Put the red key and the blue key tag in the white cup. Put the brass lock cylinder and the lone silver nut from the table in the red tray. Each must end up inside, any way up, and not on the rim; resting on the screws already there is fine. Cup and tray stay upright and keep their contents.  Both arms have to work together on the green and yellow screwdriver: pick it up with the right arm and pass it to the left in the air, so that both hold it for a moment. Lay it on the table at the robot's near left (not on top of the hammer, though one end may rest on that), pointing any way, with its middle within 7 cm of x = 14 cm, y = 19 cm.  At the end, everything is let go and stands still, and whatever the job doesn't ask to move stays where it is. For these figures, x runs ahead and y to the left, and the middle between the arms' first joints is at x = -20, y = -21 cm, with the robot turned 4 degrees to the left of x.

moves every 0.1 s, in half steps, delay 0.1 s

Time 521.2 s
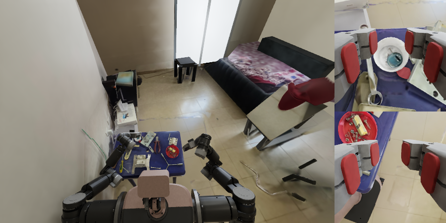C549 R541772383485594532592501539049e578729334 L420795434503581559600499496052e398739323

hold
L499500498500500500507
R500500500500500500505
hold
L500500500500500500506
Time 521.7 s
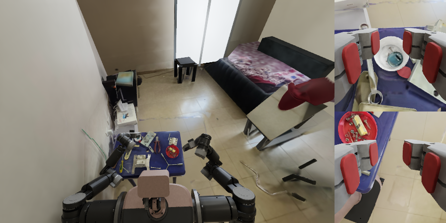C549 R541772383485594532592501539043e578729334 L420795433503581558600499496053e398739323

hold
hold
L500500500500500500506
hold
R500500500500500500505
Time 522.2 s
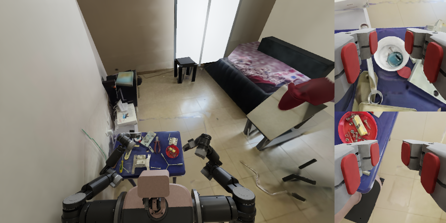C549 R541772383485594532592501539049e578729334 L420795433503581558600499496046e398739323

L500500500500500500505
hold
R500500500500500500505
hold
hold
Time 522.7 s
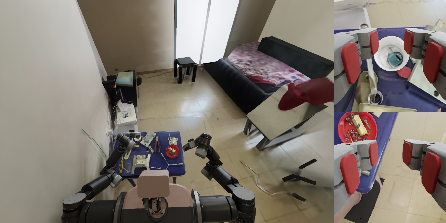C549 R541772383485594532592501539044e578729334 L420795433503581558600499496053e398739323

hold
hold
L500500500500500500505
hold
R500500500500500500505
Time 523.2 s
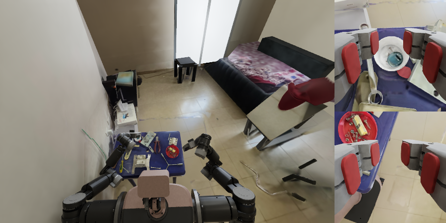C549 R541772383485594532592501539048e578729334 L420795433503581558600499496047e398739323

L500500500500500500506
hold
hold
L500500500498500501506
hold
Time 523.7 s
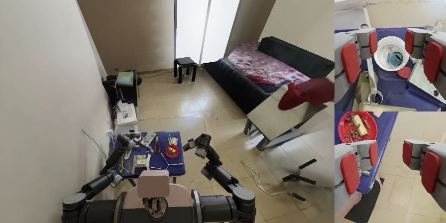C549 R541772383485594532592501539044e578729334 L420795434503581558600499496048e398739323

hold
R500500500500500500505 L500500500500500500506
hold
hold
R500500500500500500506 L500500500500500500506
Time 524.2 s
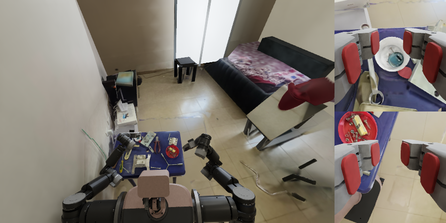C549 R541772383485594532592501539045e578729334 L420795434503581558600500496050e398738323

hold
hold
L500500500500500500508
hold
hold
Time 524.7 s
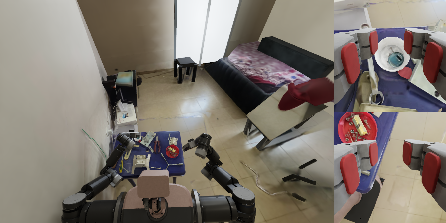C549 R541772383485594532592501539045e578729334 L420795434503581558600500496044e398738323

L500500500500500500508
R500500500500500500505
hold
L500500500500500500508
R500500500500500500505
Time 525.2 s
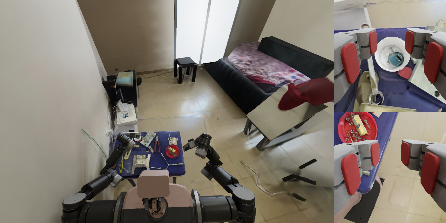C549 R541772383485594532592501539045e578729334 L420795434503581558600500496051e398738323

hold
L500500500500500500507
hold
hold
L500500500500500500507
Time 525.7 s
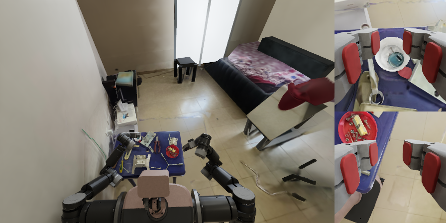C549 R541772383485594532592501539046e578729334 L420795434503581558600500496053e398738323

hold
R500500500500500500505
L505488496502502499464
L508474493502504499460
R500500500500500500505 L529480472506522498500
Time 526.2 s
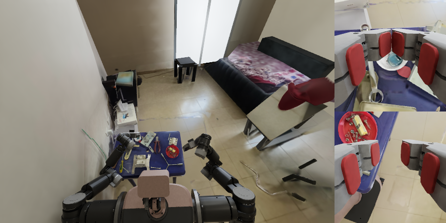C549 R541772383485594532592501539047e578729334 L420793433503581558600499495004e396741321

L549492454511540497500
L553506442511544495494
L555506441511546497500
L548518450510540497505
L537534457508532498506
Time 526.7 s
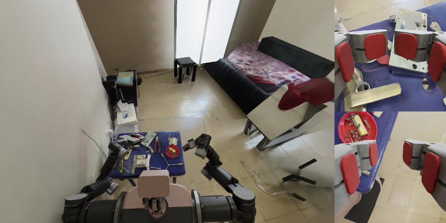C549 R541772383485594532592501539046e578729334 L435792420530574560590499456005e389751313

L520544475504516499500
R500500500500500500505 L503548491502504499506
L499534498500500500506
L499524498498500501505e510508491
L500508500500500500506
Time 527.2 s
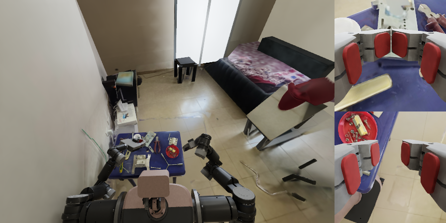C549 R541772383485594532592501539047e578729334 L437801417535572560587499450002e385757306

L502502499499500498506
L500500500500500500506
L498500501500500500506
R500500500500500500505 L500500500500500500505
L500500500500500500506
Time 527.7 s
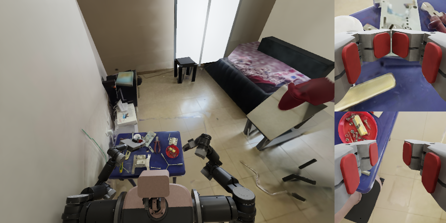C549 R541772383485594532592501539048e578729334 L437802417535572559587499450003e386757306

hold
L500500500500500500506
hold
L500500500500500500506
hold
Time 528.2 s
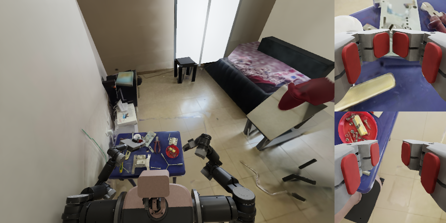C549 R541772383485594532592501539044e578729334 L437802417535572559587499450003e386757306

L500500500500500500506
hold
L500500500500500500506
R500500500500500500506 L500500500500500500505
L500500500500500500506
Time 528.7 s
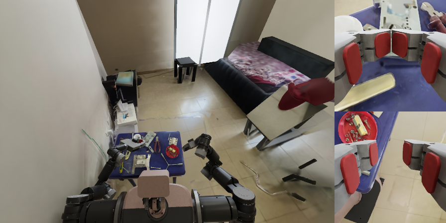C549 R541772383485594532592501539048e578729334 L437802417535572559587499450003e386757306

L500500500500500500505
R500500500500500500505 L500500500500500500506
L500500500500500500506
L500500500500500500506
L500500500500500500506
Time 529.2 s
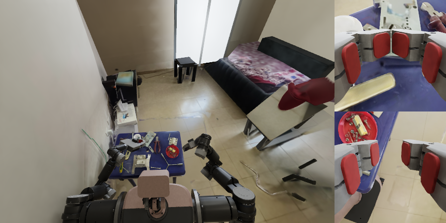C549 R541772383485594532592501539046e578729334 L437802417535572559587499450004e386757306

L500500500500500500506
L500500500500500500506
L500500500500500500506
R500500500500500500505 L500500500500500500506
L500500500500500500506
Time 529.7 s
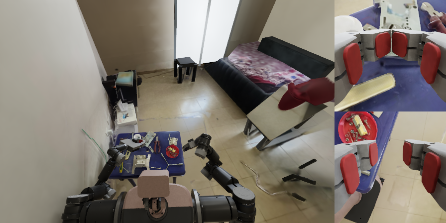C549 R541772383485594532592501539048e578729334 L437802417535572559587499450003e386757306

L500500500500500500506
hold
L500500500500500500506
hold
L500500500500500500506
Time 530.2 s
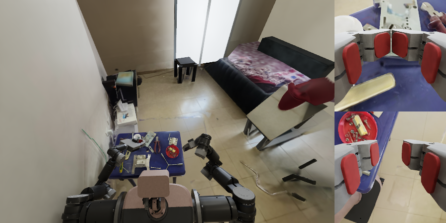C549 R541772383485594532592501539043e578729334 L437802417535572559587499450003e386757306

R500500500500500500506 L500500500500500500505
L500500500500500500506
L500500500500500500505
L500500500500500500506
L500500500500500500506
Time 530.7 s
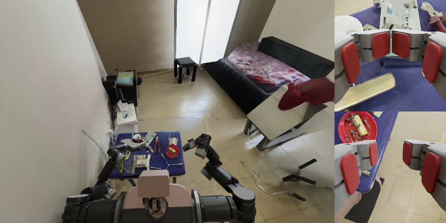C549 R541772383485594532592501539048e578729334 L437802417535572559587499450002e386757306

L500500500500500500506
L500500500500500500506
L500500500500500500505
L500500500500500500506
L500500500500500500506
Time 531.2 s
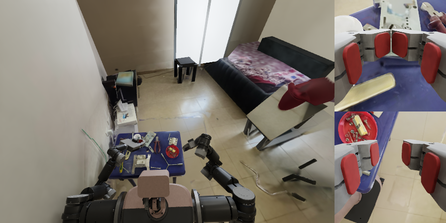C549 R541772383485594532592501539044e578729334 L437802417535572559587499450000e386757306

L500500500500500500506
L500500500500500500506
L500500500500500500506
hold
L500500500500500500506
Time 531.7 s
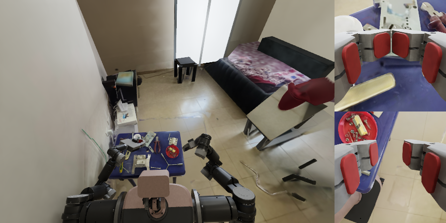C549 R541772383485594532592501539048e578729334 L437802417535572559587499450003e386757306

hold
L500500500500500500506
hold
L500502500500500500506
hold
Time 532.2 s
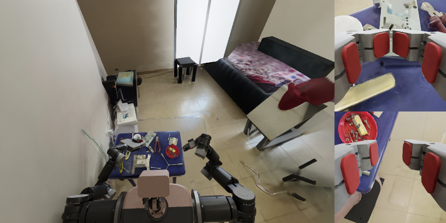C549 R541772383485594532592501539045e578729334 L437802417535572559587499450003e386757306

L500500500500500500506
hold
L500500500500500500506
L500500500500500500505
L500500500500500500506
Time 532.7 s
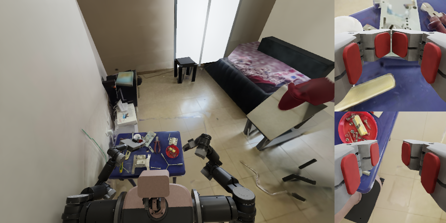C549 R541772383485594532592501539047e578729334 L437802417535572560587499450003e386757306

L500500500500500500505
L500500500500500500506
R500500500500500500505 L500500500500500500505
L500500500500500500506
L500500500500500500506
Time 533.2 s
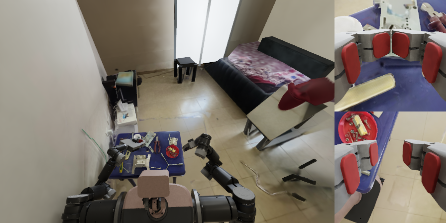C549 R541772383485594532592501539045e578729334 L437802417535572560587499450002e386757306

L500500500500500500506
L500500500500500500506
L500500500500500500506
L500500500500500500506
L500500500500500500505
